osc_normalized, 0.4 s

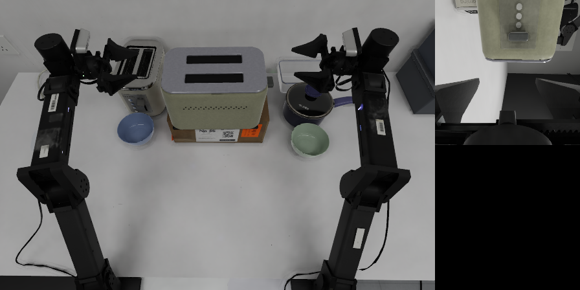R 534 -212 337, 7 100 1, -100 7 1, 88. L 537 225 328, 12 -99 0, 99 12 -2, 87. Camera 42 -11 789, 47 1 -88, 1 -100 -1

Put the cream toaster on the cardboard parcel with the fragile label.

[0.000, -0.004, -0.001, 0.000, 0.000, 0.000, -1.00, -0.001, 0.000, 0.003, 0.000, 0.000, 0.000, -0.99]
